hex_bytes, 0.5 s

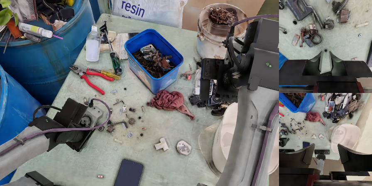R 219 518 280, 5 89 46, 99 -1 -10, 87. L -211 791 236, 19 94 27, 80 1 -60, 24. Camera 815, 0 87 49, 100 0 0

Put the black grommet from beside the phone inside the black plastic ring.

8008008008008008000007BD7FE83480C7E07F2B82
